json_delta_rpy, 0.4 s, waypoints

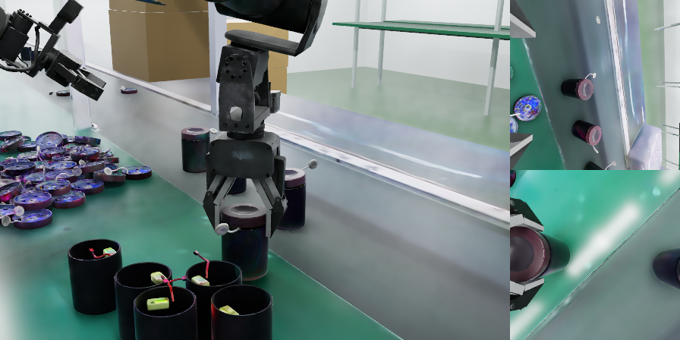R 394 -236 71, -1 1 -100, 76 -65 -1, 61. L 360 324 159, 77 -23 -59, -27 -96 2, 107. Camera 83 -858 364, 44 85 -30, 89 -46 0

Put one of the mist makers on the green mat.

{"right": {"position": {"x": 0.8, "y": -3.5, "z": -4.6}, "rotation": {"roll": -0.6, "pitch": -0.3, "yaw": 0.1}, "grip": 0.50}}
